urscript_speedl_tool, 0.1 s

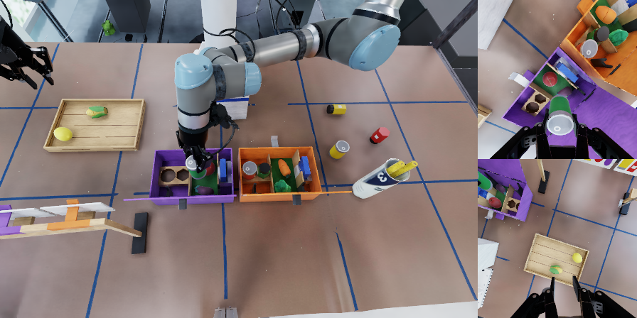R -534 498 465, 0 100 -1, -92 -1 -39, 40. L -106 625 278, -9 96 -27, 67 -14 -73, 53. Camera 793, 4 90 43, 100 -5 0

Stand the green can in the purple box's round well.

speedl(in_tool([0.000, 0.000, 0.000, 0.00, 0.00, 0.00]), a=5) # right
rq_move(138) # right
speedl(in_tool([-0.133, -0.113, 0.010, 0.04, -0.09, 0.49]), a=5) # left
rq_move(218) # left
